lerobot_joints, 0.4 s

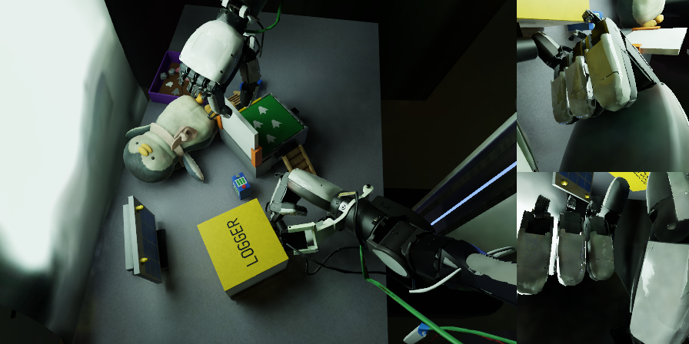R joints -2 -80 86 -140 24 79, 508 -4 189, -45 54 -71, -77 -64 0, 22, tips 41 97 68, 45 49 72, 24 75 5, 38 73 -10, 51 70 -25. L joints 57 -55 50 -5 -34 125, 422 183 61, 24 12 -96, 46 -89 0, 19, tips 35 -92 73, 37 -46 76, 22 -73 12, 37 -72 -1, 51 -71 -14. Camera 461 380 678, 1 -46 -89, -100 -2 0
{"right_j1.pos": -2.0, "right_j2.pos": -79.9, "right_j3.pos": 85.8, "right_j4.pos": -139.5, "right_j5.pos": 24.4, "right_j6.pos": 78.9, "right_grip.pos": 23, "right_thumb_x.pos": 41.4, "right_thumb_y.pos": 96.7, "right_thumb_z.pos": 67.8, "right_index_x.pos": 45.2, "right_index_y.pos": 49.0, "right_index_z.pos": 72.5, "right_middle_x.pos": 24.2, "right_middle_y.pos": 75.0, "right_middle_z.pos": 4.9, "right_ring_x.pos": 38.0, "right_ring_y.pos": 72.6, "right_ring_z.pos": -9.8, "right_little_x.pos": 50.8, "right_little_y.pos": 69.5, "right_little_z.pos": -25.2, "left_j1.pos": 57.3, "left_j2.pos": -54.6, "left_j3.pos": 50.1, "left_j4.pos": -4.7, "left_j5.pos": -34.2, "left_j6.pos": 125.2, "left_grip.pos": 20, "left_thumb_x.pos": 35.0, "left_thumb_y.pos": -91.6, "left_thumb_z.pos": 73.4, "left_index_x.pos": 37.2, "left_index_y.pos": -46.1, "left_index_z.pos": 75.8, "left_middle_x.pos": 22.0, "left_middle_y.pos": -72.9, "left_middle_z.pos": 12.2, "left_ring_x.pos": 37.0, "left_ring_y.pos": -72.0, "left_ring_z.pos": -0.6, "left_little_x.pos": 51.4, "left_little_y.pos": -70.6, "left_little_z.pos": -13.7}

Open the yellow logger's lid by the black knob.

{"right_j1.pos": -2.0, "right_j2.pos": -79.9, "right_j3.pos": 85.8, "right_j4.pos": -139.5, "right_j5.pos": 24.4, "right_j6.pos": 78.9, "right_grip.pos": 29, "right_thumb_x.pos": 41.4, "right_thumb_y.pos": 96.0, "right_thumb_z.pos": 67.6, "right_index_x.pos": 45.1, "right_index_y.pos": 49.7, "right_index_z.pos": 72.2, "right_middle_x.pos": 24.1, "right_middle_y.pos": 75.0, "right_middle_z.pos": 4.9, "right_ring_x.pos": 38.1, "right_ring_y.pos": 72.6, "right_ring_z.pos": -9.8, "right_little_x.pos": 50.8, "right_little_y.pos": 69.5, "right_little_z.pos": -25.3, "left_j1.pos": 55.9, "left_j2.pos": -52.7, "left_j3.pos": 48.1, "left_j4.pos": -6.1, "left_j5.pos": -33.2, "left_j6.pos": 127.9, "left_grip.pos": 0, "left_thumb_x.pos": 35.0, "left_thumb_y.pos": -91.6, "left_thumb_z.pos": 73.4, "left_index_x.pos": 37.2, "left_index_y.pos": -46.1, "left_index_z.pos": 75.8, "left_middle_x.pos": 21.9, "left_middle_y.pos": -72.9, "left_middle_z.pos": 12.2, "left_ring_x.pos": 36.9, "left_ring_y.pos": -72.0, "left_ring_z.pos": -0.6, "left_little_x.pos": 51.4, "left_little_y.pos": -70.6, "left_little_z.pos": -13.7}
